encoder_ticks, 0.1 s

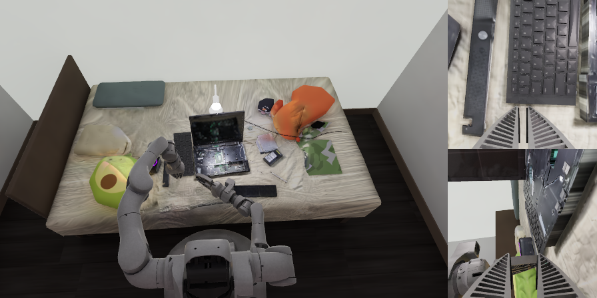R joints -45 5 9 -70 70 -56 15, 579 70 62, 62 78 -10, -15 -1 -99, 39. L joints -35 19 118 -37 -154 57 39, 611 198 28, 8 0 -100, 11 -99 1, 11. Camera -137 -35 1422, 56 -3 -83, -5 -100 0
1531,2109,2148,1252,2842,1407,2215,39,1644,2262,3387,1632,295,2700,2488,11

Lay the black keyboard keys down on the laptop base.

1531,2109,2148,1252,2842,1407,2215,40,1644,2303,3334,1570,310,2687,2542,54
